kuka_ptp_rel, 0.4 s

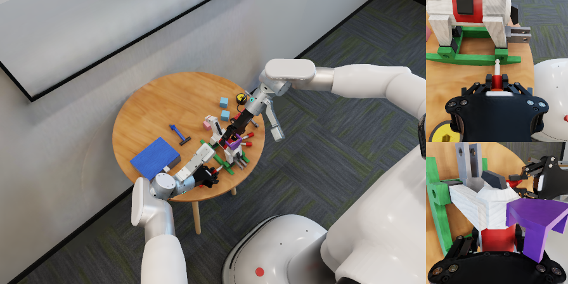R joints 62 27 -74 -65 -41 -52 26, 478 2 91, 1 71 -71, 1 71 71, 40. L joints -53 44 79 -68 -36 -4 -54, 436 100 42, 2 -77 -64, -100 -4 2, 15. Camera 134 358 932, 38 -33 -86, -64 -77 0

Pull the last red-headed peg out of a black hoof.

R: GRIP(0.0)
L: PTP_REL {A1 3.85, A2 4.89, A3 -4.86, A4 -10.40, A5 -7.88, A6 14.15, A7 20.73}
L: GRIP(0.0)
